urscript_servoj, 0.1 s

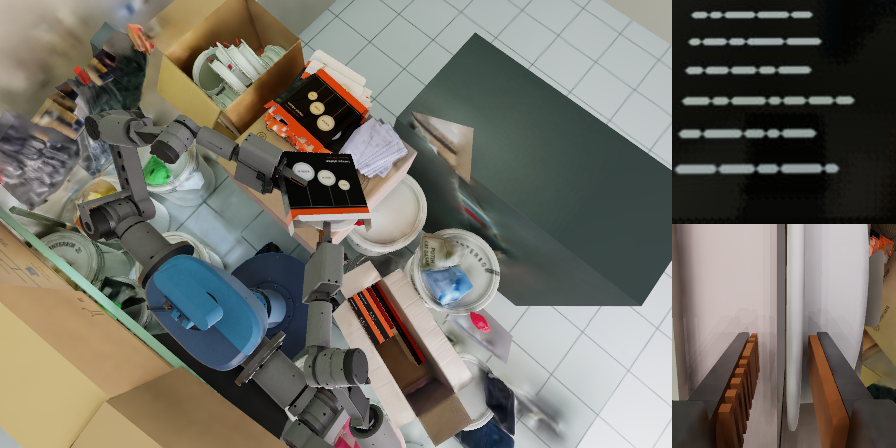R joints 64 47 -99 111 58 143, 334 -108 326, 73 61 -31, -43 7 -90, 18. L joints -45 54 -93 -146 35 80, 372 11 297, 26 -95 -19, -45 5 -89, 41. Camera 224 -233 1113, 17 14 -98, 67 -74 1
servoj([1.1101, 0.8143, -1.7219, 1.9368, 1.0089, 2.4892]) # right
rq_move(186) # right
servoj([-0.7851, 0.9423, -1.6296, -2.5502, 0.6021, 1.4018]) # left
rq_move(103) # left

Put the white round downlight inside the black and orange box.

servoj([1.1098, 0.8135, -1.7230, 1.9363, 1.0087, 2.4900]) # right
rq_move(189) # right
rq_move(151) # left
